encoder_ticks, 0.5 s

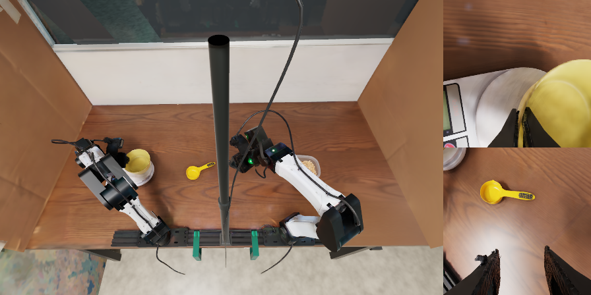R joints 31 70 59 -44 -17 -3, 249 -43 197, 31 52 -79, 63 -74 -23, 38. L joints 45 100 67 -43 33 42, 319 444 101, 54 -23 -81, -9 -97 21, 7. Camera -193 4 959, 56 1 -83, 0 -100 -1
2400,2847,2719,1550,1851,2010,38,2560,3184,2816,1561,2428,2529,7

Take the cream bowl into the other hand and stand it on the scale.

2385,2835,2694,1542,1829,1983,38,2595,3242,2859,1540,2453,2556,0
